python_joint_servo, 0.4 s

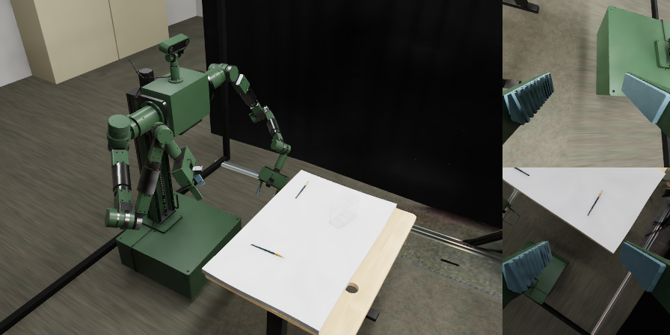R joints 165 -47 -105 -115 90 132 28, 471 -375 279, 37 22 -90, 52 -85 1, 86. L joints -98 -55 139 -102 -60 65 47, 409 247 -202, -15 -54 -83, -98 -4 20, 86. Torso joints 562. Base. Head 0 15. Camera 1314 -1408 1280, -42 71 -56, 86 51 0
right.servo_j([2.887, -0.820, -1.834, -2.004, 1.570, 2.300, 0.482])
right.gripper.move(0.086)
left.servo_j([-1.709, -0.968, 2.431, -1.775, -1.049, 1.126, 0.816])
left.gripper.move(0.086)
torso.move(0.562)
base.move(0.000, 0.000, 0.000)
head.move(0.000, 0.266)

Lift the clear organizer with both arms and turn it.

right.gripper.move(0.085)
left.servo_j([-2.000, -1.170, 2.547, -1.905, -1.074, 1.509, 0.532])
